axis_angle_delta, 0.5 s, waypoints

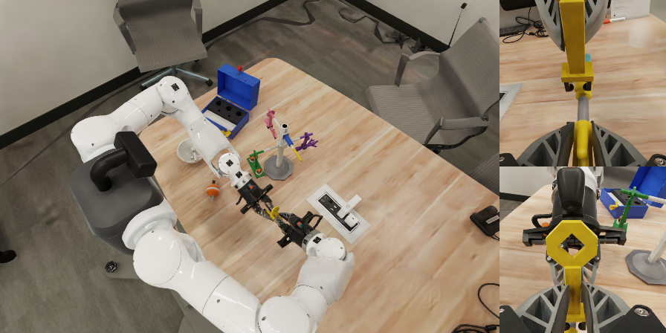R 348 -212 178, -3 87 -49, 99 9 11, 12. L 350 -178 113, 11 -91 -41, -99 -6 -14, 13. Camera 44 -447 1146, 31 41 -86, 79 -61 0

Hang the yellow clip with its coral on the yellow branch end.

right position: 0.0 0.0 0.0; rotation: 0.06 0.74 -0.67 0.1; gripper: 0.4
left position: 0.5 -1.5 0.1; rotation: -0.61 0.55 0.57 2.4; gripper: 0.7
